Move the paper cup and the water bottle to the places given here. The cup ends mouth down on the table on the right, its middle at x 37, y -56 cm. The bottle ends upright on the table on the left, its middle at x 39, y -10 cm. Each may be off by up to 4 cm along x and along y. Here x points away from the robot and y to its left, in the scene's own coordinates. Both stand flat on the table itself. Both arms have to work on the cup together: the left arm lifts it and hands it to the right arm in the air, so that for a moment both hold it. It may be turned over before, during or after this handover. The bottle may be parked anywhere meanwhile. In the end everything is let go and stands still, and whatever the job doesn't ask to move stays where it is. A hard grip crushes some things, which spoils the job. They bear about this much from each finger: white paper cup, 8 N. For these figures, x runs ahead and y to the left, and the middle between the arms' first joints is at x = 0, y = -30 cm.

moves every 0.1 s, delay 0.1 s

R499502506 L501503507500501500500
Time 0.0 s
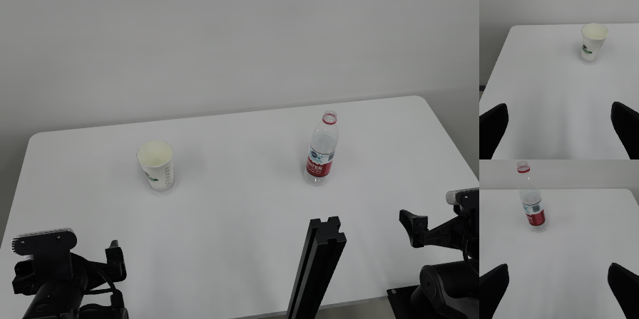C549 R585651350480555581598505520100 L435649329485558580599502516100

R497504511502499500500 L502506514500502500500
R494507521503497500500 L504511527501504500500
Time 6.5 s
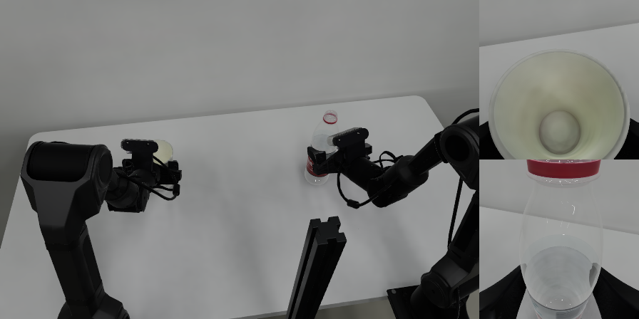C549 R549677413460537584590500544062 L450689409508556583600500491075

R501501500500500500495
R501501499500500500494
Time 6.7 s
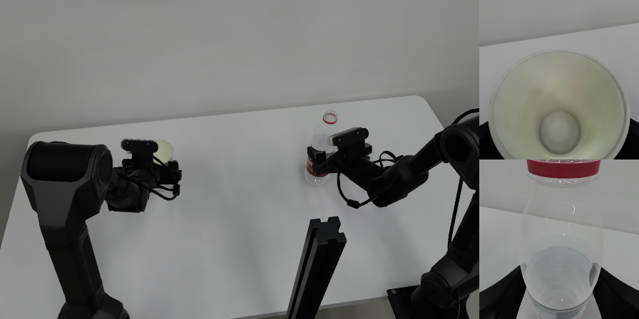C549 R549677413459537584590500544062 L450689409508556583600500491075

R501500499500501500504
hold
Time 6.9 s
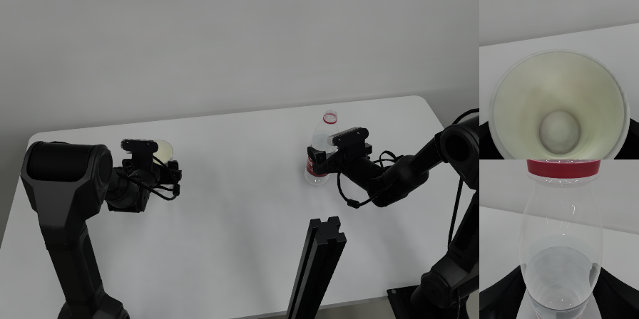C549 R549677413459537584590500544062 L450689409508556583600500491075

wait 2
R500495500 L500492499
R501489500 L500483499
R501479500 L500466500
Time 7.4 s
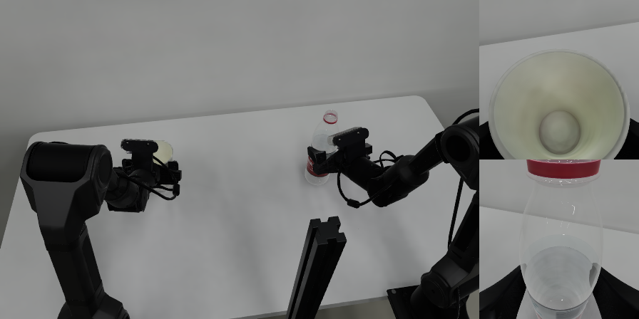C549 R549677413460538583590500543062 L450689409508556582600500491075

R499468501 L500453501
R498464503503500502500 L500455501
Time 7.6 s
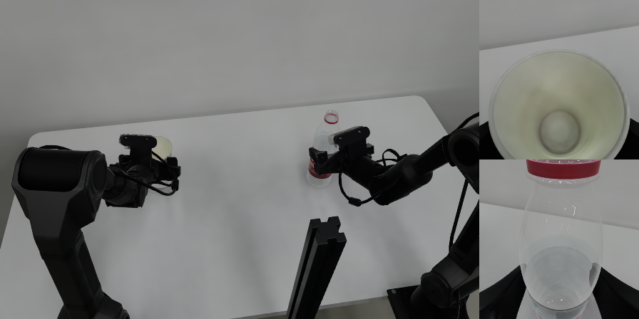C549 R550677412461542582590500543062 L450683409508557582600500491075

R496460507506499503500 L500463500
R494463510508499504500 L500479500
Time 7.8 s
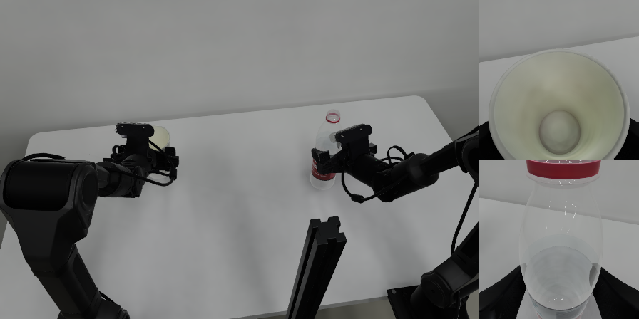C549 R551675410462546580590501543062 L450676409507556583600500491075

R494468510509499504500 L500489500
R494473510509499504500 L500495500
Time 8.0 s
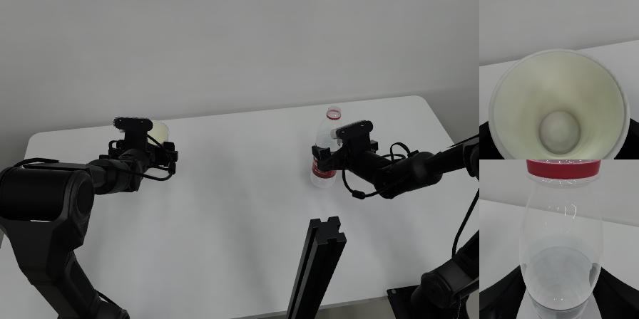C549 R551673410462546580590501543062 L450673409507556582600500491075

R494474510509499503500 L500496500
R494474510510499504500 L500495501
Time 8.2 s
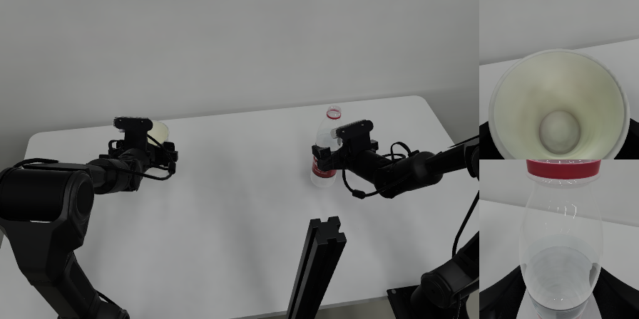C549 R551673410462546580590501543062 L450673409507557582600500491075

R494474510510499504500 L501495501
R494476509509499503500 L501496501
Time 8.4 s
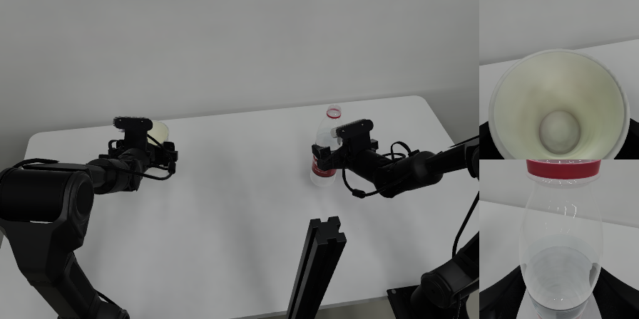C549 R551672411461545581590501543062 L450673409507557582600500491075

R496482507507500502500 L500497500
R498491503504500501500
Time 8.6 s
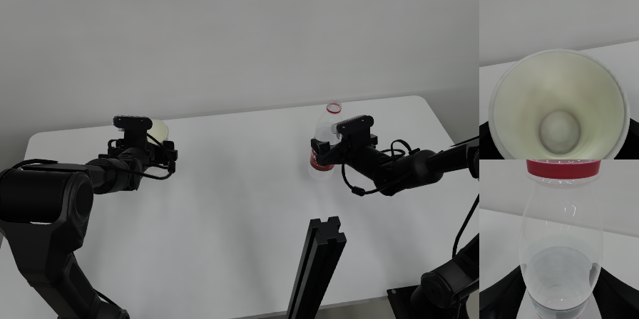C549 R550668412460540583590501543062 L450672409507556582600500492075

R499497501
hold
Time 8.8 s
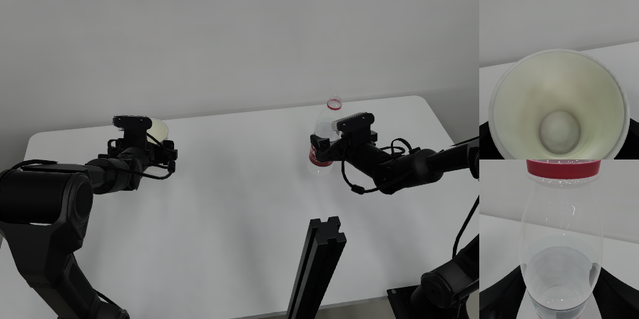C549 R550667413460538583590500543062 L450672409507556583600500492075

hold
hold
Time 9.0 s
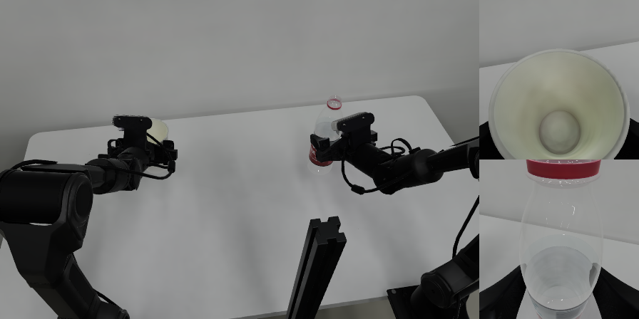C549 R550666413460538583590500543062 L450672409507556583600500492075

hold
R493501502499498500500 L497498496501499499500
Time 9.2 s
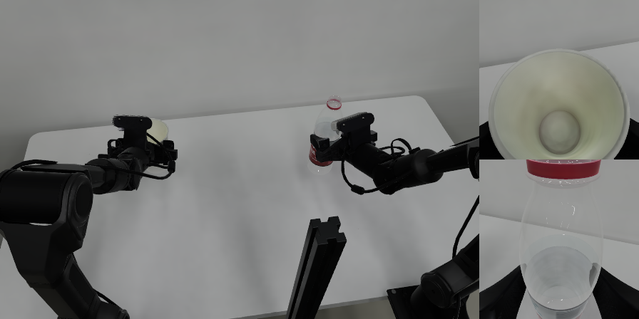C549 R549666413460538584590500543062 L450672409507556583600500492075

R485501505499497500500 L493494492503497497500
R472501508499494500500 L489490485504494495500
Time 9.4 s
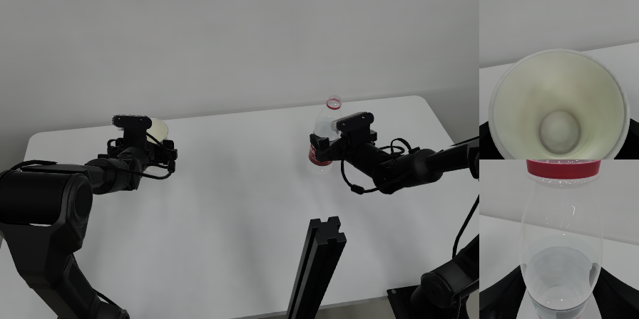C549 R549666414459537584590500544062 L450671409507555583600500492075

R462504510498492500500 L485487480505492493500
R467507508498493499500 L487488482505493494500
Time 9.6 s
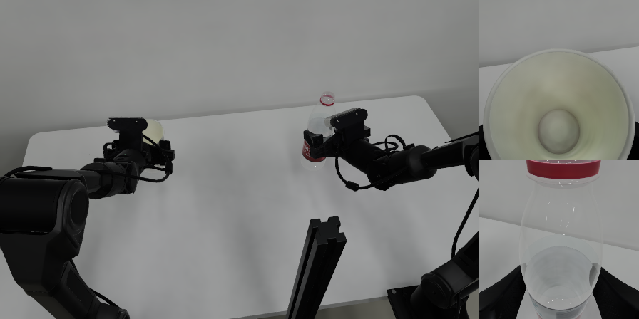C549 R544665415456536583588500547062 L448669406506554584600497495075

R466507507497493499500 L487488482506492492500
R462507506497493499500 L486487481506492491500
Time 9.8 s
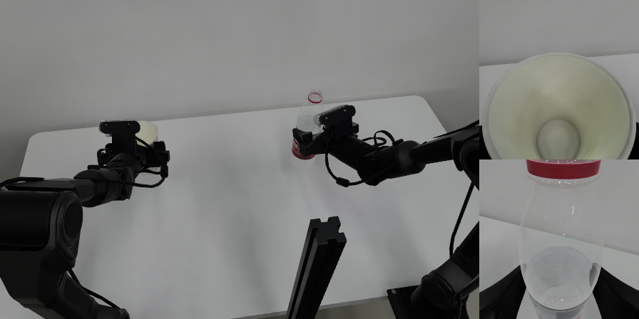C549 R538665417453536581587500550062 L446667403504551586600494499075

R457506506497492499500 L484485479507491490500
R468506504498494499500 L489489484505493493500
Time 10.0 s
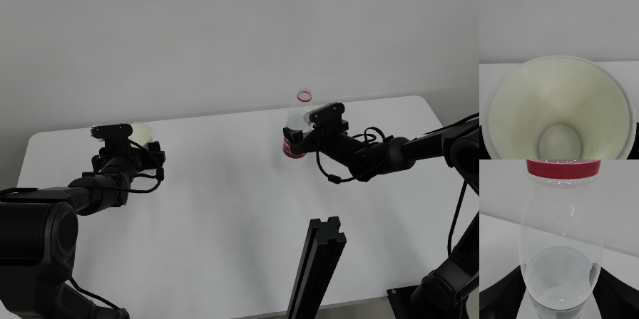C549 R532665418450536578584500554062 L444664400502548588599489504075

R469506503498494499500 L491489484505494493500
R465507502498493499500 L490487483506494492500
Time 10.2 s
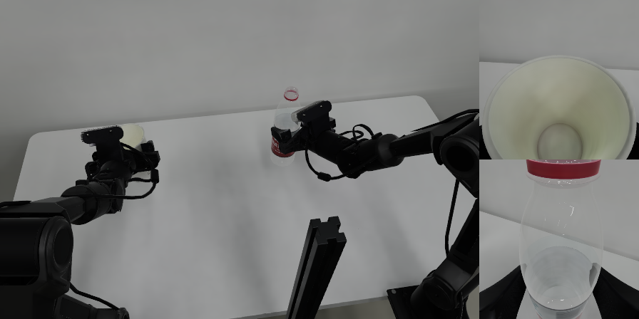C549 R526665419447536576582500557062 L442662398500545589599485507075

R459506502498492498500 L487485480507492490500
R468506500498494499500 L491490485505494493500
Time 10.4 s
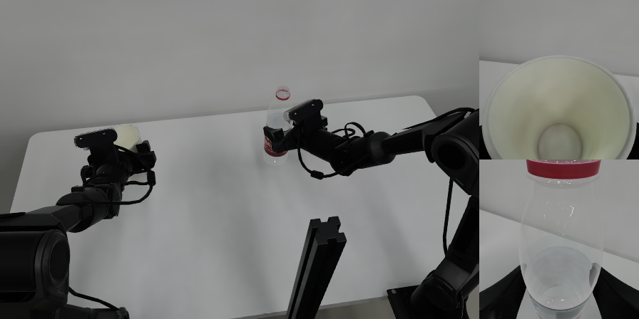C549 R520665420444536575580500560062 L440659395499542591597480511075

R467505499498494499500 L493490485505495493500
R464505498498494499500 L492488484506494493500
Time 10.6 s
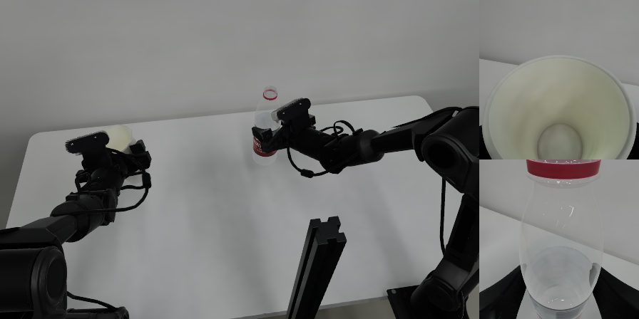C549 R514665419441536572578500563062 L438657392497540592596476513075

R458505499498493498500 L490486481507493490500
R468505497498494498500 L492491486505495493500
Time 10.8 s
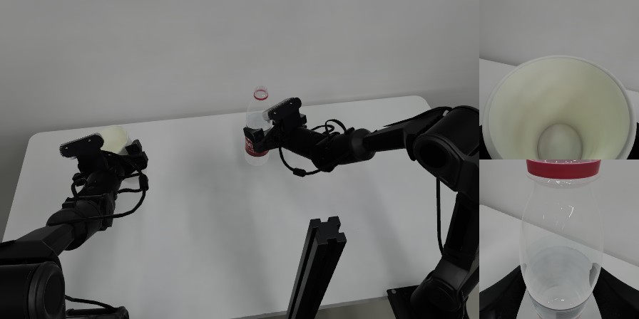C549 R508665420439537570575500566062 L437655390496537593595472516075

R468505496498494498500 L492491486506494492500
R466505495498494499500 L493490485506494492500
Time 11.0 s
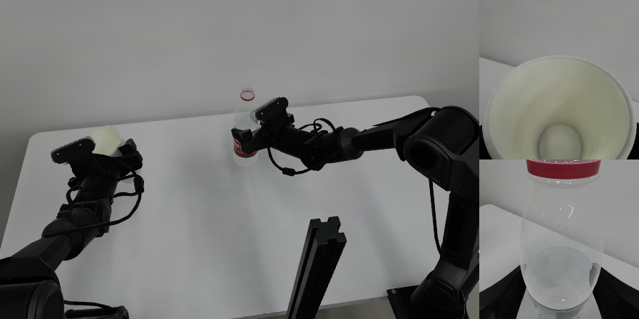C549 R502665419436537568573500569062 L436652387494534594592466518075

R460504495499493499500 L492487482507494491500
R468504495499494499500 L493491487505495492500
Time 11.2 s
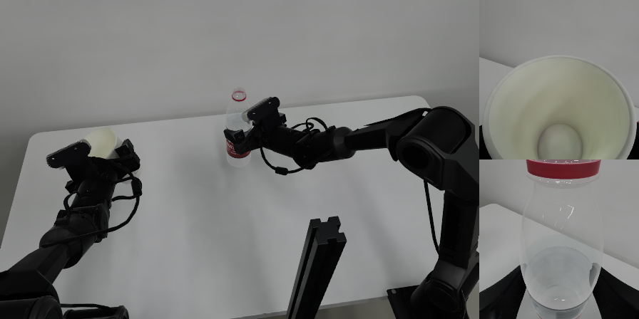C549 R497666419434537566571500571062 L435650385492530595591463519075

R468503493499495499500 L494492487505495492500
R465503491498494499500 L495493486505495492500
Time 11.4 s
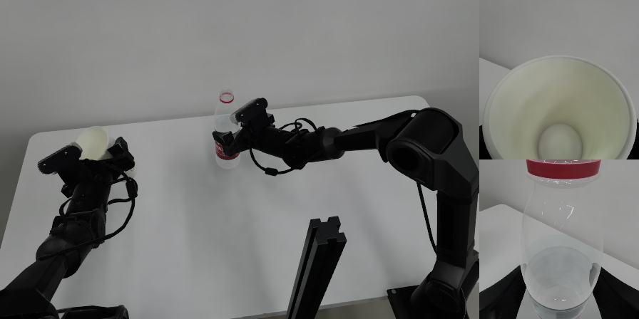C549 R490666417432537563568500573062 L433647383490526596588457521075

R460503491499493499500 L493491483506495491500
R469503492499495499500 L494495487504496492500
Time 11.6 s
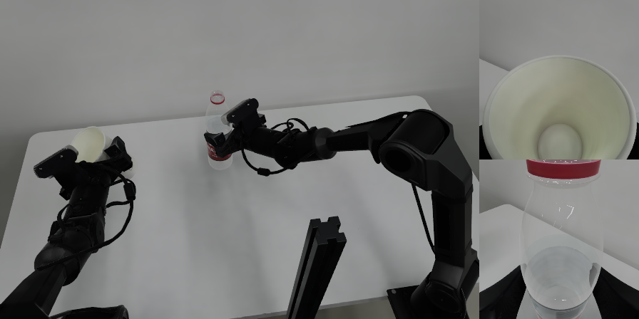C549 R485666416430537561566500575062 L432645381489523597586453521075

R469502490499495499500 L495495488504496491500
R466502489499494499500 L496493488504496491500
